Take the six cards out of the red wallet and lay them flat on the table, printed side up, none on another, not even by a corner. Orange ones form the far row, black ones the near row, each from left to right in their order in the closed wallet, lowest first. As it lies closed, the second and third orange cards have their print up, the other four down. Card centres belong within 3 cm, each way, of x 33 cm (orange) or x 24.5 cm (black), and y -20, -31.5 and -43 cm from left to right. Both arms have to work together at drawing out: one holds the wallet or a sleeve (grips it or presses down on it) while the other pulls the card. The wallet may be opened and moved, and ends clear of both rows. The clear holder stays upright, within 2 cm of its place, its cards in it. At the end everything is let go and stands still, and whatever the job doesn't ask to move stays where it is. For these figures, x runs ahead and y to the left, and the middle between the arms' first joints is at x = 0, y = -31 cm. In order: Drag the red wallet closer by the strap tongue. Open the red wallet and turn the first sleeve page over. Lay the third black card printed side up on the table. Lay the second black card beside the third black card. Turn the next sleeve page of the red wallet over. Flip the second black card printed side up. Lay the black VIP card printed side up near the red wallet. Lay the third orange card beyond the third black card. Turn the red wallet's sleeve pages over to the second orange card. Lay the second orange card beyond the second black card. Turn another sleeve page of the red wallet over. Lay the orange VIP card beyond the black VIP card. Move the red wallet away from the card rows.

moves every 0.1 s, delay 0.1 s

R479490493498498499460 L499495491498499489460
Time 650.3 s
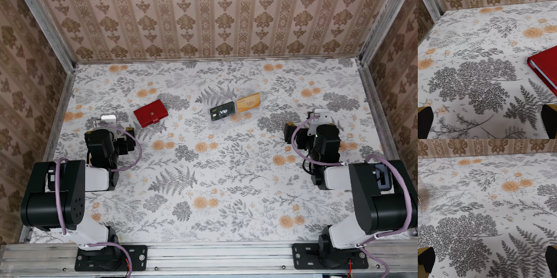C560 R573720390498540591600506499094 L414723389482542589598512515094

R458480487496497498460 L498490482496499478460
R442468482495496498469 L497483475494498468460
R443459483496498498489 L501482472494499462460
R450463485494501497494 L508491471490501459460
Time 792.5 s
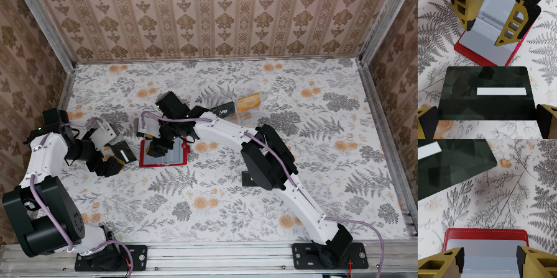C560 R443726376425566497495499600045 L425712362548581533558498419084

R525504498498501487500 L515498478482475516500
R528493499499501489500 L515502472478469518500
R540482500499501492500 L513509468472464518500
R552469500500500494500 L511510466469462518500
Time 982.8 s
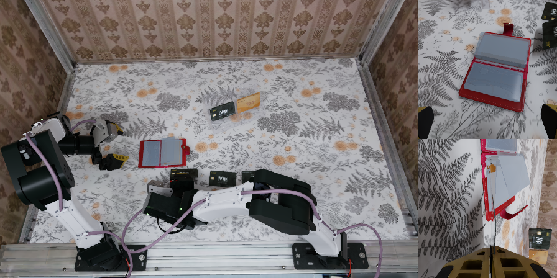C560 R474729349493554584504416554001 L429718372580553527531500405093

R505511503506505493500 L497505498498500502500
R505505502506505496500 L497505499498500502500
R505499502506504498500 L497505499498500502500
R503498502505504499500 L497505499498500502500
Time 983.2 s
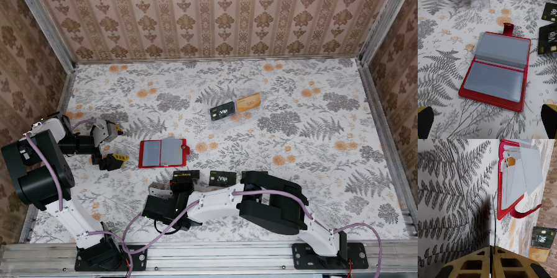C560 R475733350498554584500416554001 L429718372580553527532500405093

R502498502505503499500 L497505499
R502498502505503499500 L498505499498500502500
R502498502505503499500 L498504499
R502499502505503499500 L498503499
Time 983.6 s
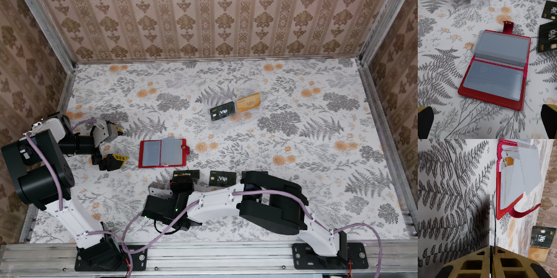C560 R475732350498554584500416554001 L429719372580554526531500405093

R502499502505503499500 L499502499
R502499502505503499500 L499502499
R503499502505503499500 L499502499
R503499502505503499500 L499502499
R502499501504503499500 L499502499
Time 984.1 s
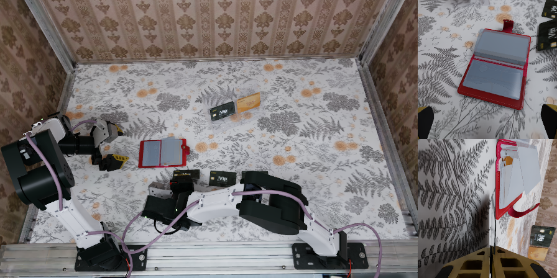C560 R475732350499553585500415553001 L429719372580554526531500405093

R502499501504503499500 L499502499
R502500501504503499500 L499502499
R502500501504502499500
R502500501503502499500
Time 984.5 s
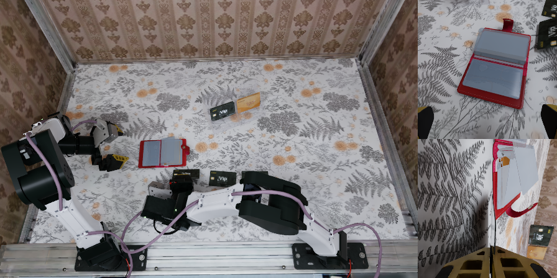C560 R475732350499552585501415552001 L428719372579555526531500405093

R502500501503502499500
R502501501503502499500
R502500500503502499500
R502502500503502499500
R502503498503502499500
R502505497503502499500
R502506497503502499500
R502505498503502499500
R503503500503502499500
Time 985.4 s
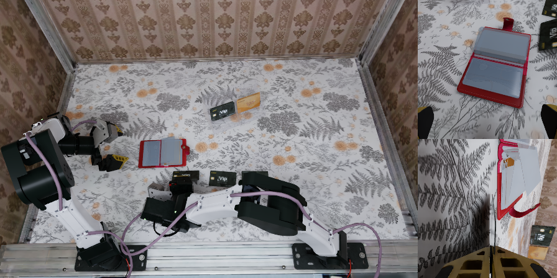C560 R475733349499552585500415552001 L428719372579555526532499405093

R503502501503503499500
R503501501503503499500
R503501501503502499500
R503501501503502499500
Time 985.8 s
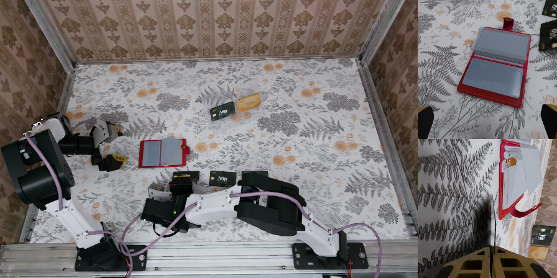C560 R475733349499552585501415552001 L428719372579555526532499405093

R503501501503502499500
R503501500503502499500
R503501500503502499500
R503501501503502499500
R503501501503502499500
R503501501503502499500
R503501501503502499500
R503501500503502499514
R502501499503502499508
R502502496
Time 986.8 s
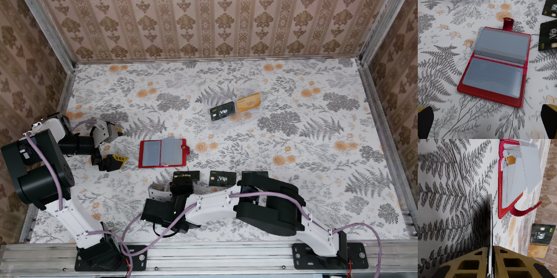C560 R475733349500551586501414551007 L428719372579555526532499405093

R501501493
R501500490
R500500488
R501499488
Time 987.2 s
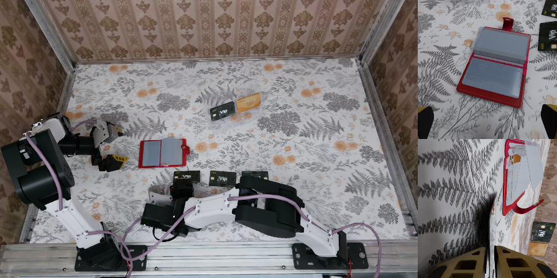C560 R475734347500551586501414551008 L428719372579555526532499405093

R502498489
R504488491
R506478493
R510472500498499506500
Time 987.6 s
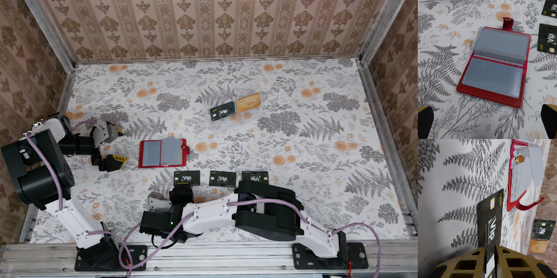C560 R475734343500551586500414551008 L428719372579555526532499405093

R513467506494496514500
R518466514489492524500
R514468522484489534500
R508474527481486540500
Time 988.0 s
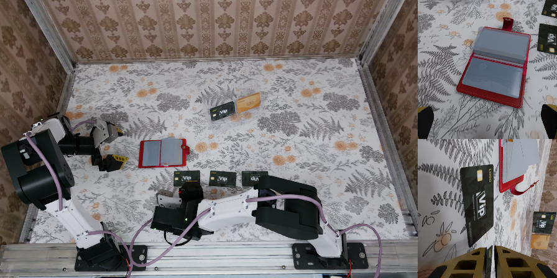C560 R483728344495556583505418556008 L428719372579555526532499405093

R501477525480483543500
R494476520481480544500
R491472517482478546500
R486472518482476544500
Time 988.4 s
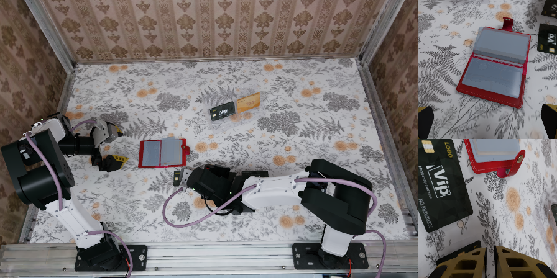C560 R494727354471567568527437573008 L428719372579555526532499405093

R483473518482474541500
R474481519482471534500
R468489517482468527500
R464498518481466522500
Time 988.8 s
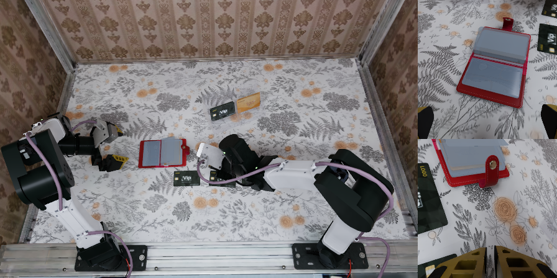C560 R496726364444567549534465587008 L428719372579555526532499405093

R464498520481465520500
R470499518480465518500
R476503515478465516500
R484502500484472512500
